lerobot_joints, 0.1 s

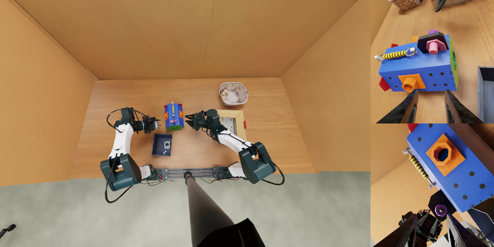R joints 25 90 39 26 -38 105, 325 16 155, 39 85 -34, -59 -5 -81, 35. L joints 15 85 56 -50 55 105, 300 190 159, 33 -76 -56, -92 -11 -38, 29. Camera 19 35 896, 35 -1 -94, -2 -100 0
{"right_j1.pos": 25.5, "right_j2.pos": 89.5, "right_j3.pos": 38.6, "right_j4.pos": 25.6, "right_j5.pos": -38.0, "right_j6.pos": 105.1, "right_grip.pos": 37, "left_j1.pos": 15.3, "left_j2.pos": 84.6, "left_j3.pos": 55.8, "left_j4.pos": -50.1, "left_j5.pos": 54.7, "left_j6.pos": 104.9, "left_grip.pos": 32}

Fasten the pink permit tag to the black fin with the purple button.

{"right_j1.pos": 23.7, "right_j2.pos": 87.4, "right_j3.pos": 37.9, "right_j4.pos": 25.1, "right_j5.pos": -40.9, "right_j6.pos": 103.6, "right_grip.pos": 39, "left_j1.pos": 16.3, "left_j2.pos": 85.9, "left_j3.pos": 58.5, "left_j4.pos": -52.0, "left_j5.pos": 56.3, "left_j6.pos": 108.0, "left_grip.pos": 33}
